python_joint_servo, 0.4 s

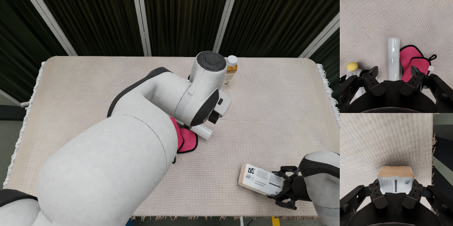R joints -2 -4 -23 -166 51 151 -5, 300 -344 36, 15 38 -92, -92 38 1, 70. L joints -19 25 -12 -108 6 132 45, 544 -71 115, -1 -1 -100, -82 57 1, 85. Camera 258 39 812, 40 -2 -92, -3 -100 1
right.servo_j([-0.036, -0.063, -0.406, -2.889, 0.887, 2.629, -0.091])
right.gripper.move(0.070)
left.servo_j([-0.330, 0.434, -0.213, -1.887, 0.102, 2.306, 0.793])
left.gripper.move(0.085)

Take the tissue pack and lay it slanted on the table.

right.servo_j([-0.024, -0.020, -0.410, -2.874, 0.941, 2.662, -0.148])
right.gripper.move(0.030)
left.servo_j([-0.348, 0.436, -0.204, -1.875, 0.112, 2.299, 0.783])
